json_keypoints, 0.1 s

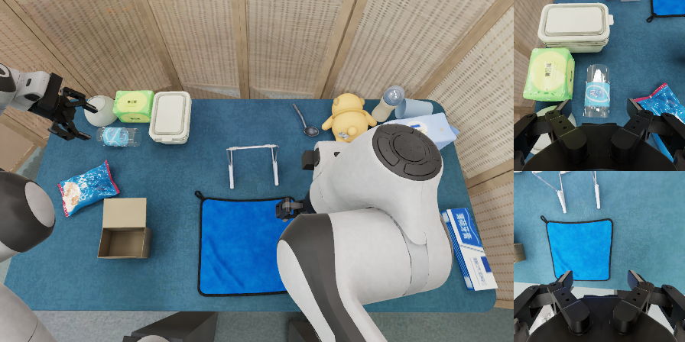R 376 -87 279, -1 14 -99, 12 -98 -14, 85. L 618 549 122, 6 -49 -87, -99 -12 0, 85. Camera 247 0 849, 36 5 -93, 12 -99 0
{"right": {"points": [377.7, -103.4, 397.5, 369.8, -35.5, 285.8, 382.0, -138.8, 271.5]}, "left": {"points": [610.5, 608.3, 225.9, 565.5, 543.4, 121.4, 669.7, 555.6, 121.7]}}

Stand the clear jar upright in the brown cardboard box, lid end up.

{"right": {"points": [378.4, -105.5, 401.9, 370.7, -37.6, 290.1, 382.9, -140.9, 275.9]}, "left": {"points": [615.5, 609.6, 225.5, 570.6, 544.1, 121.3, 674.9, 556.4, 121.5]}}
